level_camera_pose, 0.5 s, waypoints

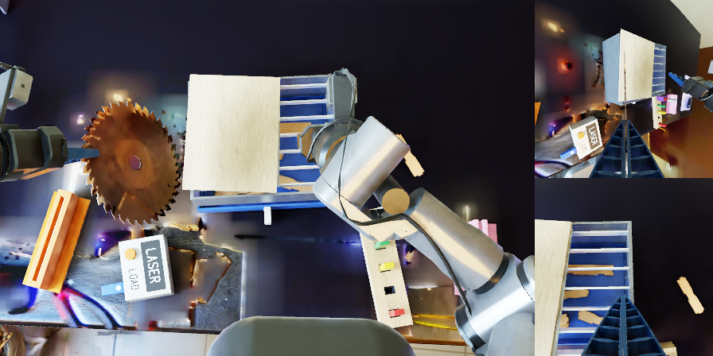R 110 1006 332, -3 88 47, 100 0 6, 0. L -256 871 258, 61 74 28, 77 -64 3, 2. Camera 1142, 0 97 25, 100 0 0
R527752333497588547600500506000 L436718315561574528577436503002

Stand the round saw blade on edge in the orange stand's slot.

L410720296517596523597487481000
